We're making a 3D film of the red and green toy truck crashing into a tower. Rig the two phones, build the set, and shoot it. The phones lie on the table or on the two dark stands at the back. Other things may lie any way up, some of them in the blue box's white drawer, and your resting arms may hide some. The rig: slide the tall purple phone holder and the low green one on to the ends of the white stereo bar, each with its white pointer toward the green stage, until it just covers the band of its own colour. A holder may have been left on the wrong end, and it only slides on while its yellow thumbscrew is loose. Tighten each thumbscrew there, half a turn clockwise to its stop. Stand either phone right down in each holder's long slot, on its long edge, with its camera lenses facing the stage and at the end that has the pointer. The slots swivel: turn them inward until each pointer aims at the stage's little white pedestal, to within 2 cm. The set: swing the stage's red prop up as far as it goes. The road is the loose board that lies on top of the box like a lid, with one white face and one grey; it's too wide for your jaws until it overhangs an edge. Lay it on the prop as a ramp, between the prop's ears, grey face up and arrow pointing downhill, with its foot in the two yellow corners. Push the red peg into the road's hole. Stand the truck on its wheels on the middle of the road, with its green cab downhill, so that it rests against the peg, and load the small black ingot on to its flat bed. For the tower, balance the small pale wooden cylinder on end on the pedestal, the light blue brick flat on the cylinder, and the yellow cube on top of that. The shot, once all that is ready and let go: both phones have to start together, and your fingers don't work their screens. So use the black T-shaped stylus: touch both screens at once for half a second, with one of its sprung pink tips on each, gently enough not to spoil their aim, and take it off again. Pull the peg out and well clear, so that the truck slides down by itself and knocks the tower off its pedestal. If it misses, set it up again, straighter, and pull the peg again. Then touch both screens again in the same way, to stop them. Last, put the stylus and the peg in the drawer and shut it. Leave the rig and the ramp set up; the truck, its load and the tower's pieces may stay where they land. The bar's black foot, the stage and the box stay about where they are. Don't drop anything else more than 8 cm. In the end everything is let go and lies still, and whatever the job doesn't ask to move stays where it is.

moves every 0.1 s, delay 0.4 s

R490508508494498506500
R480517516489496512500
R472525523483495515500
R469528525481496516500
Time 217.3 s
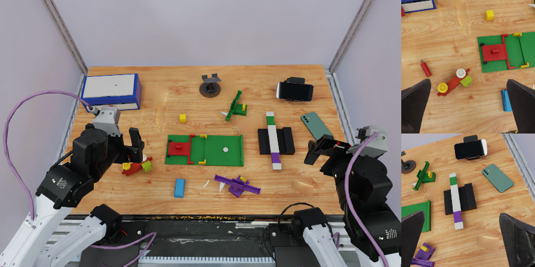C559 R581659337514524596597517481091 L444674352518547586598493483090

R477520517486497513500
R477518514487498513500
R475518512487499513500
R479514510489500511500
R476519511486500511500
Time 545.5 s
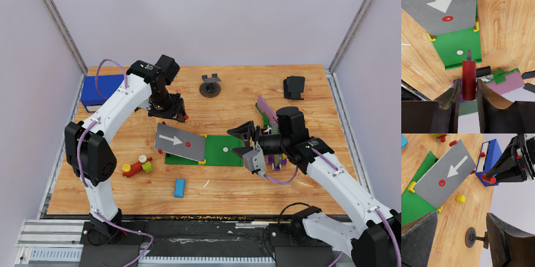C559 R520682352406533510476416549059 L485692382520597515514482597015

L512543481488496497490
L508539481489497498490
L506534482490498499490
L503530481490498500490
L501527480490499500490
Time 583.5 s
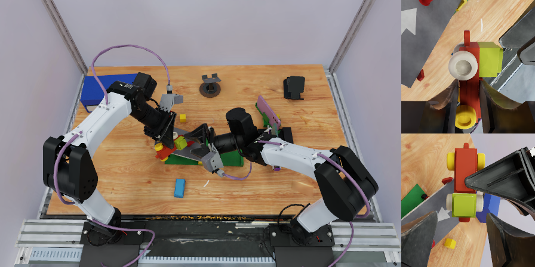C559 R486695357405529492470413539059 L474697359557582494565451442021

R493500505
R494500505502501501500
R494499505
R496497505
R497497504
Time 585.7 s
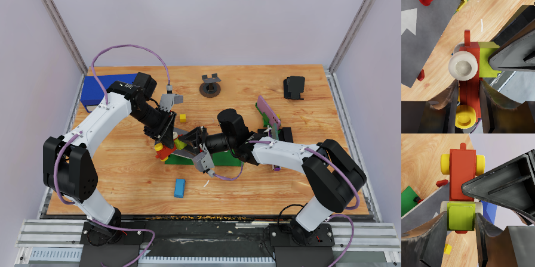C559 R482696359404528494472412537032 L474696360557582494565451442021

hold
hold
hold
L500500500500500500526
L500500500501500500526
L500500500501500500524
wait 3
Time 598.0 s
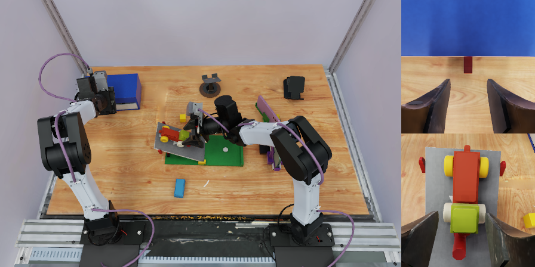C559 R482712375405530504503497600056 L404722418495571570600501506041

R517468503503501501500
R517467504504501502500
R515470504504501502500
R512473505505501502500
R509478504505501501500
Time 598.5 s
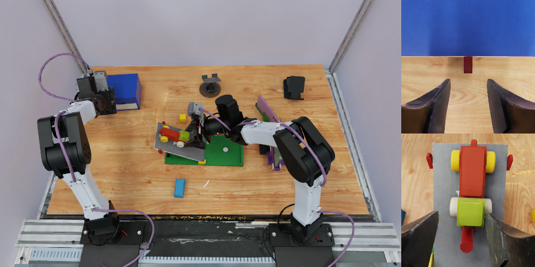C559 R485709374405531502503500600056 L404722418495571570600501506041

R507481504504501501500
R506483504504501501500
R506483504504501501500
R505482505505501501500
R505482505505501502500
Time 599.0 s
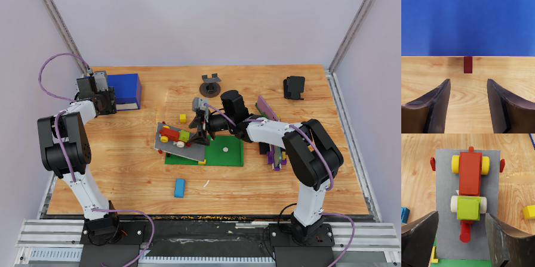C559 R487706374405531503503500600056 L404722418495571570600501506041

R504483505505501502500
R502487504503501501500
R500495502
hold
hold
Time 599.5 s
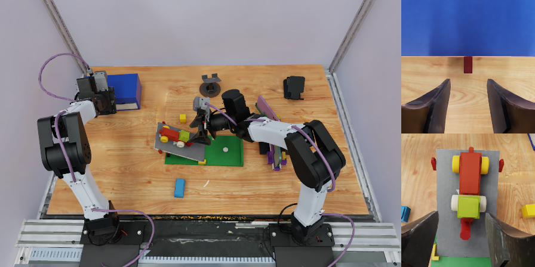C559 R488703375405530505504497600056 L404722418495571570600501506041

R499500502
hold
hold
R500502501
R500503500
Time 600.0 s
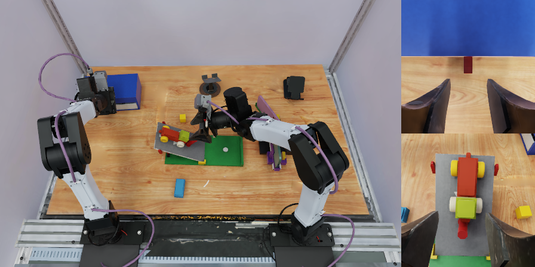C559 R488701375405530505504496600056 L404722418495571570600501506041

R500503500
R500503500
R500503500
R500503500
R500502500
R500502500
R500502500
R500502501
R500502501
R500502501 L499503506501500500500
R500502500 L498507511502500501500
R500502501 L498512515
R500502501 L497514518
R500502501 L497510519503500500500
L496504520504500501500
L497497520505500501500
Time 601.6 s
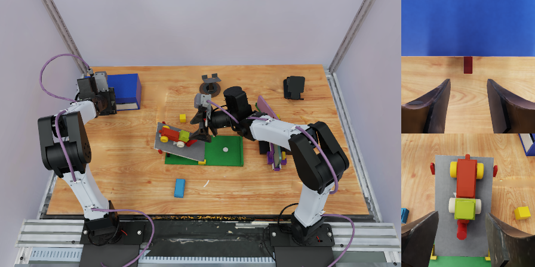C559 R488701375405530505504496600056 L404725419495572569600501506041

L497492521506500501500
L497488519507500501500
L496487517507500501500
L497487516506500501500
L497488514505500501500
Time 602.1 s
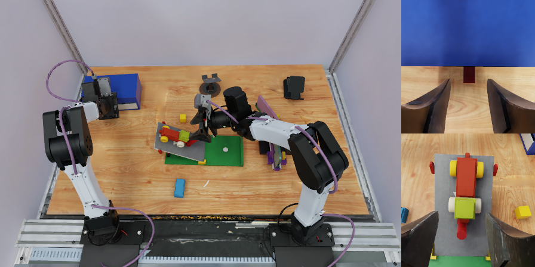C559 R488702375405530505504497600056 L404733420496575566600500506041

L498488514505500501460
L497488514505500501460
L498490512505500501474
L497491511504500501489
L498491511504500501489
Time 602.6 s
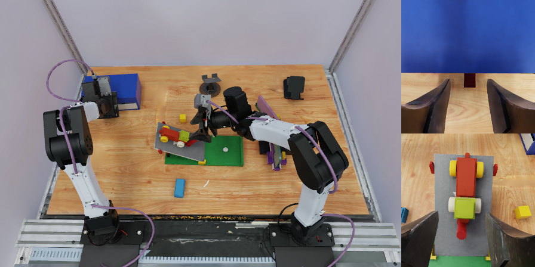C559 R488702375405530505504497600056 L404732421495574567600500506026

L498491511505500501489
L498489506506500501490
L498487501507500501490
L499488489507500501490
L501489477507500502490
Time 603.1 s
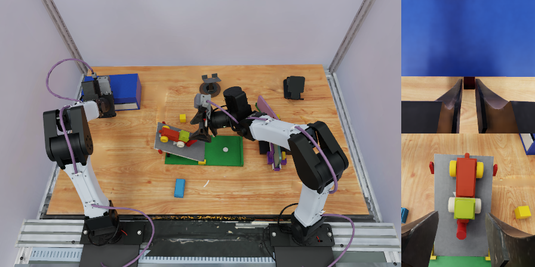C559 R488702375405530505504496600056 L404732421496574567600500506012

L502490463505500501490
L502491458503501501490
L502491467
L502492472
L502492476502501501490
L501492476
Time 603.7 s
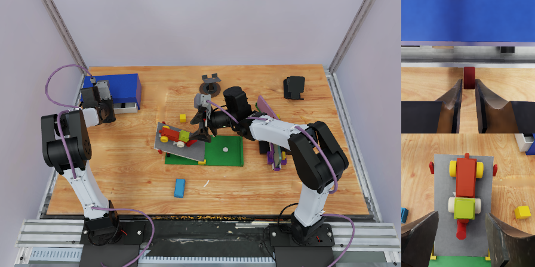C559 R488702375405530505504496600057 L404732413495572569600501506012

L501492478
L501492480
L501493483
L501493484501500501490
L501493485
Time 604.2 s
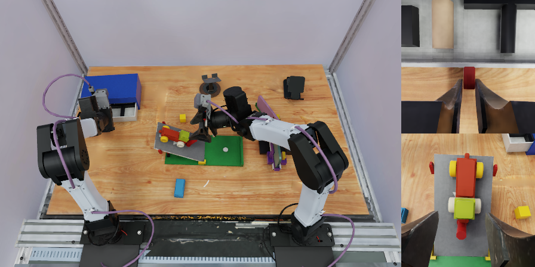C559 R488702376405530505504496600057 L405732404495572569600501506012

L501493487
L501493487
L501493487
L501493488
L501493491
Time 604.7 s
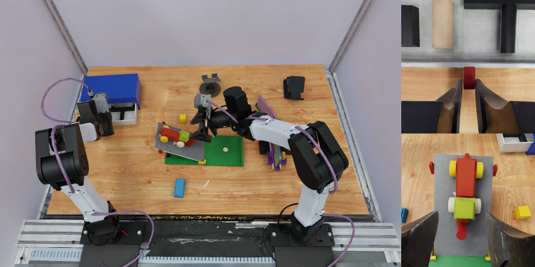C559 R488702376405530505504496600057 L405732400495572569600501507012

L500493493
L500493494
L500493494
L500493494
L500493495
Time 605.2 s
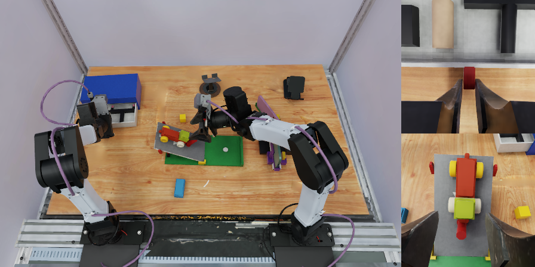C559 R488702376405530505504496600057 L405732399495572569600501507012

L500493498
L500493501
L500493504
L500494505
L500494505
L499494505503501500525
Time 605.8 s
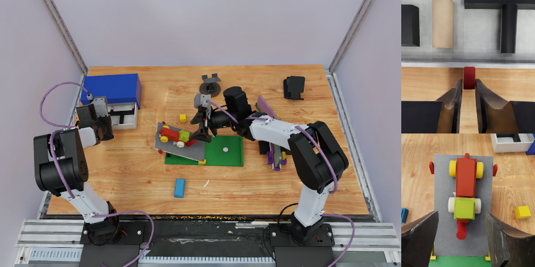C559 R488702376405530505504496600057 L405732396495573568600501507012

L499494505503501500525
L499495505502501500522
L502506500
L503516495494500498500
L503517494494500497500
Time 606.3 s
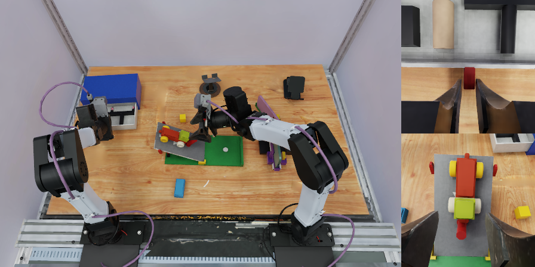C559 R488702376405530505504496600057 L405729397494570571600502507034

L503515495494500497500
L504507490493500497500
L505498486491500497500
L504483492493500498540
L503472500496499498540
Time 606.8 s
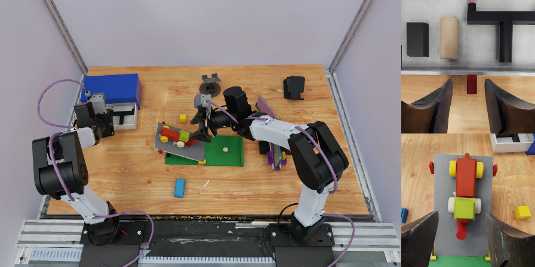C559 R488702376405530505504496600057 L405729398494570571600502506036

L501461511501499499532
L499458517503499500507
L499465516503499500500
L500472513503499500500
L502485505
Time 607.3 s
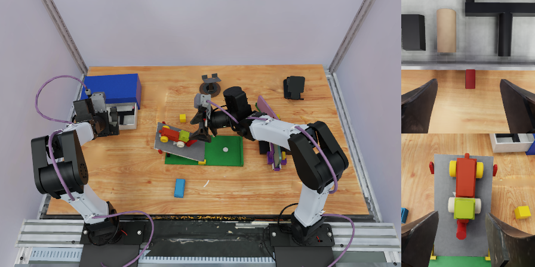C559 R488702376405530505504496600057 L404723399495573568600501506078

L504494499
L504498497
L504498498
L504497499
L504497499
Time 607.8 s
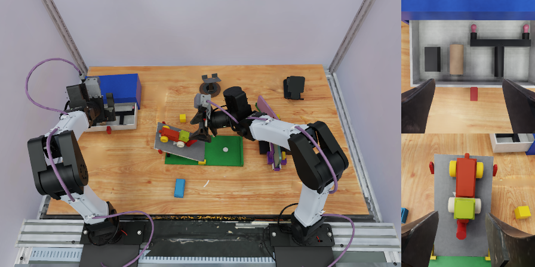C559 R488702376405530505504496600057 L403714405494570571600502506080

L503496500
L503496500
L501496500
L500496500
L499496500
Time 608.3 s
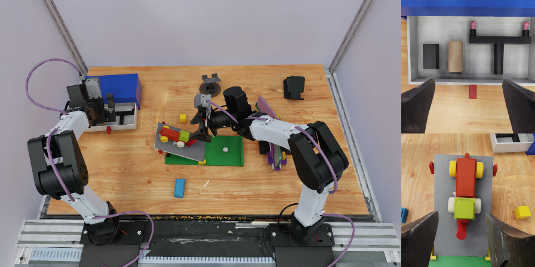C559 R488702376405530505504496600057 L404715404495572570600501507080

L499496500
L499498500
hold
hold
hold
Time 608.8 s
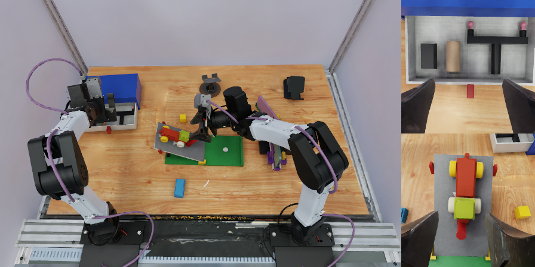C559 R488702376405530505504496600057 L404714404494571570600501507080

R512504490500495494500 L492505497492501500460
R524507482500491488500 L485508494485502499460
R526507480500490487500 L484510493484503499467
R531495478504488487500 L475521496481503498493
R534482477507487489500 L468532496478502497500
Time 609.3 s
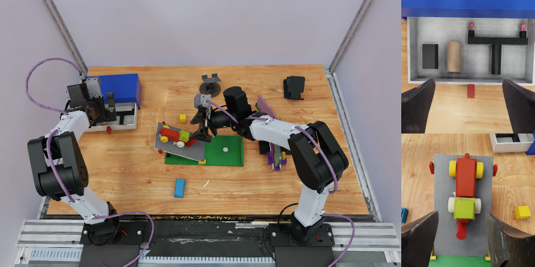C559 R489703375405532504503497600057 L404713404494572569600501507055

R530476479508487491500 L471531500480503497500
R533469480510486492500 L471532505484503497500
R534468479511485491500 L474532506486503497500
R530475480508487492500 L479528506489503497500
R532472480509486491500 L488523501492503497500
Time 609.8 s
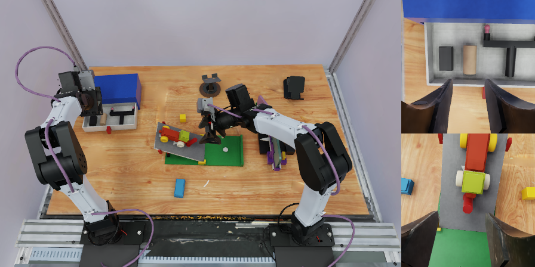C559 R499701373412547498492491599057 L392714409493582557600503508036

R535471479510486490500 L497519493494503497500
R530476482509488491500 L500513492495503497500
R533474482510488491500 L500512494496502497500
R534475482510488490500 L499512494497502497500
R530476484509489491500 L499511495497502497500
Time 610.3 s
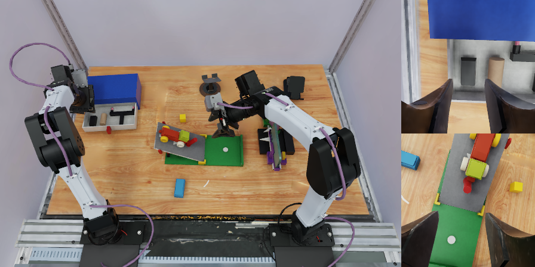C559 R509691372417556493477478595057 L387719412493586551600503508036

R528477486509490492500 L499511496497502498500
R524481486507491493500 L499510497497501498500
R522482488507493493500 L501507498
R519483490506494495500
R514490489503496496500 L500497501
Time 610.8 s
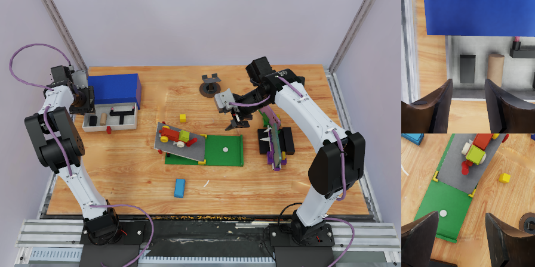C559 R517682372423563493466468589057 L387720411495587549600502507036

R512492490502497497500 L500497502
R510492491501497497500 L499497501
R510489493502498498500 L500498501
R509488494503498498500
R509492494502498498500
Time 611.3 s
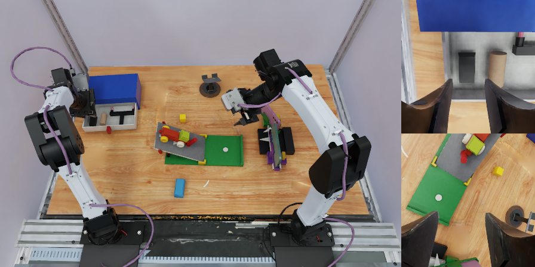C559 R522677372427568495459463583057 L387722410497588547600500506036

R508493494502498498500
R507494494
R506497493
R505499492
R504499492
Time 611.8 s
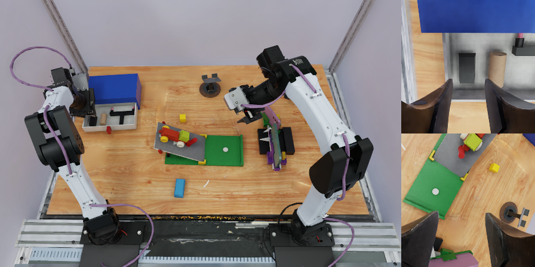C559 R524673373428569497457458580057 L387722410497588547600501506036

R504499492
R504499492
R504499493
R502498495
R501498496
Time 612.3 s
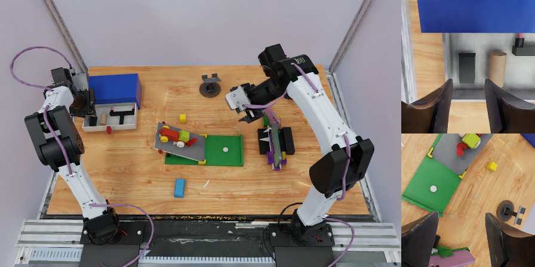C559 R525673373428570497456458579057 L387722410497588547600501506036

R500497498
R500497499
R500497499
R500497499
R500497499
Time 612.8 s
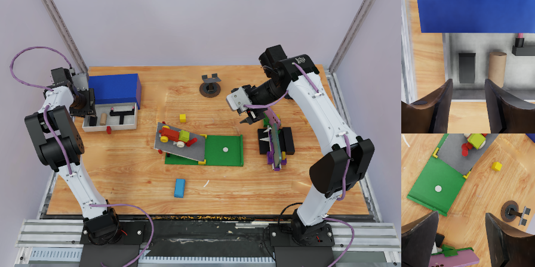C559 R526673372429570496456460580057 L387722410497588547600501506036

R499499500
hold
hold
hold
hold
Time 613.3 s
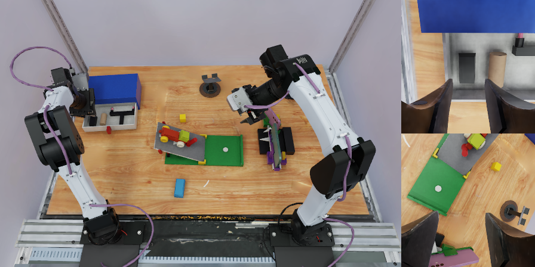C559 R526672371429570496456459580057 L387722410497588547600501506036

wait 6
L498503503502500501500
L497507506503500501500
L497513505
L499520501
L501525498
L501526497497499499500
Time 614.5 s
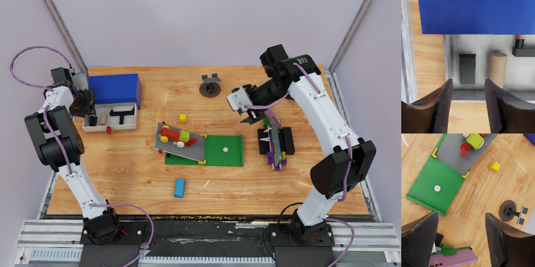C559 R526672372428570497456458579057 L386722412496586550600502506036

L501525498497499499500
L501526497496499499500
L502530495495499498500
L502532493494499498500
L503532492493499498500
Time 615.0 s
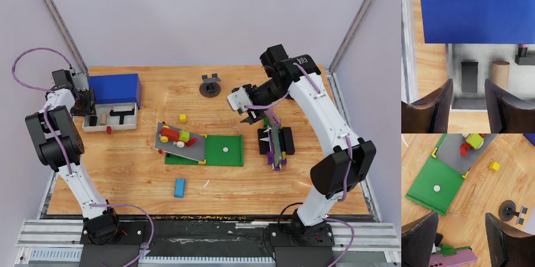C559 R526672372428570497456458579057 L386723413495585553600503506036

L503531491494499498500
L503527492494499498500
L502525492494499498500
L502523493495499498500
L502522493495499498500
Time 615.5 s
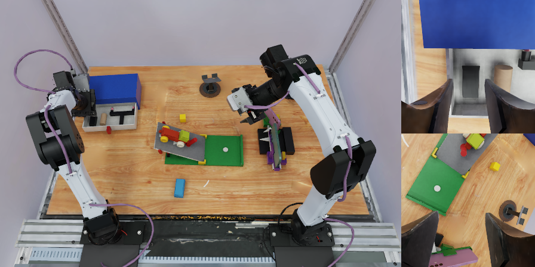C559 R526672371429570497456458580057 L385726413494585552600503506036

L502522493495500498500
L502522493495500498500
L502520492495500498500
L502514494496500498500
L500506497
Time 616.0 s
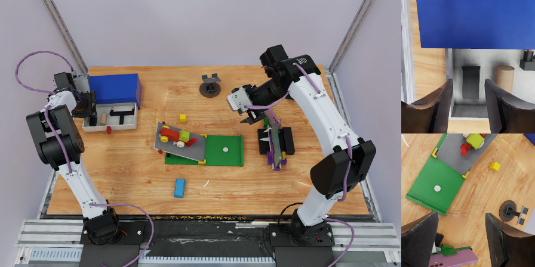C559 R526672371429570497456459580057 L385727413494585552600503506036

hold
hold
hold
L500501499499500501465
L500501499499500500465
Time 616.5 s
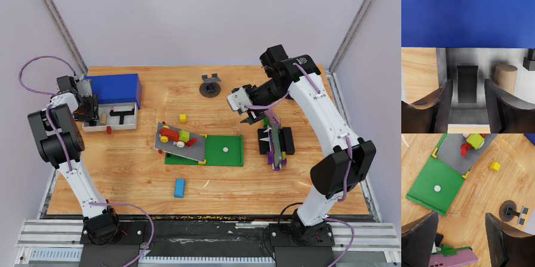C559 R526672371429570497456459580057 L386732412497587549600500506035

L500499499500500500475
L500499499500500500475
L500499500500500500475
L502495497498500500490
L502491494497500499490
L502484494497500499490
L502478495
L502472495
L501466498
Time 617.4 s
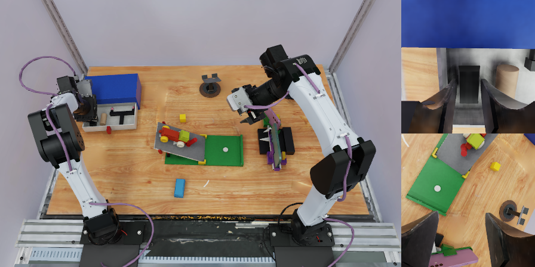C559 R526673372429570497456459580057 L386732411496588548600501507026

L499461499504501501490
L499455500506501502490
L498450501508501502490
L498447500508501502490
L498451500507501502490
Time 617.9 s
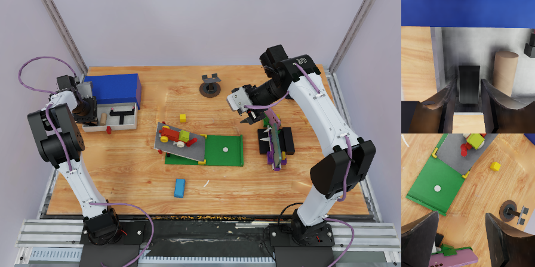C559 R526673372429570497456459580057 L388732407498591541600499507026

L498456500507501502490
L498463501506501502490
L498466506507501502490
L498468508508501503490
L497467510509501503490
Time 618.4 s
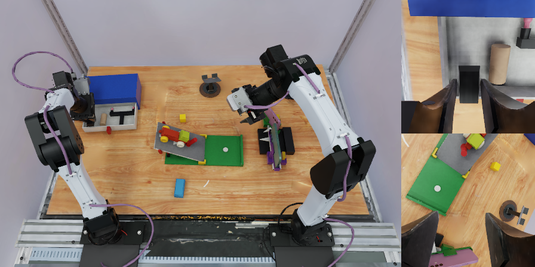C559 R526673372429570497456459580057 L387725406498591542600499507026

L497467511509501503490
L497467511509501503490
L497469511509501503490
L498477509507501502490
L500490505504501501490
